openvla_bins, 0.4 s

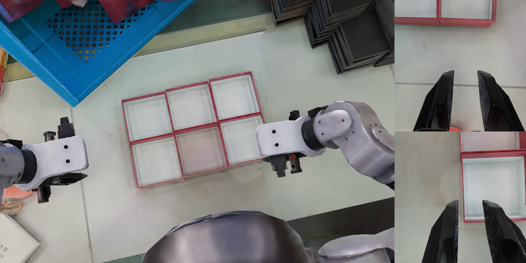R 123 37 638, -52 28 81, -16 -96 22, 21. L -193 62 601, 43 11 90, 22 95 -22, 22. Camera 708, 0 -22 -98

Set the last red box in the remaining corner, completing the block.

164 105 125 127 125 160 69 128 128 128 128 128 128 68
